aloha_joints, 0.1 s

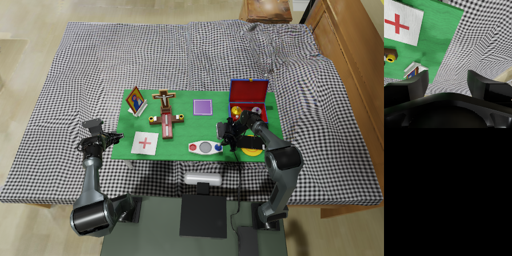R joints 16 109 -69 26 55 -92, 329 -121 363, -1 34 -94, -100 -4 0, 29. L joints 20 68 -42 2 39 -1, 264 397 459, 49 18 -85, -34 94 0, 61. Camera -138 21 1347, 47 1 -88, 5 -100 2
[0.356, 1.187, -0.731, 0.035, 0.673, -0.014, 0.71, 0.272, 1.909, -1.212, 0.451, 0.952, -1.599, 0.34]

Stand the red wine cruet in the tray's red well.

[0.356, 1.187, -0.731, 0.035, 0.673, -0.014, 0.72, 0.279, 1.853, -1.167, 0.415, 0.856, -1.489, 0.35]
